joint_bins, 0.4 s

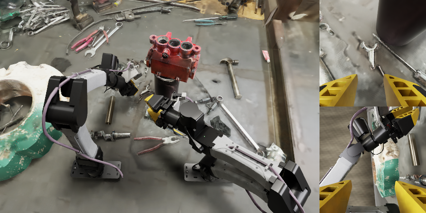R joints 48 42 18 15 -8 90, 190 14 231, 55 82 -15, -10 -11 -99, 57. L joints -6 99 58 -21 32 43, 379 105 87, 35 -55 -75, -84 -55 1, 34. Camera -183 -32 854, 51 1 -86, 3 -100 0

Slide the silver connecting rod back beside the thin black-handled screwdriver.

done
